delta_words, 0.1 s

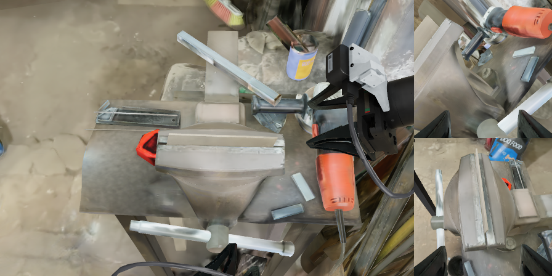R 150 439 309, -79 59 15, 14 -7 99, 60. L 51 587 163, 38 16 91, 61 70 -38, 54. Camera 716, 0 84 54, 100 0 0

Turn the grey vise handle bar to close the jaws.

R right 0 tipaway 0 open 1 L left 1 up 17 away 3 ccw 4 tipright 10 close 1
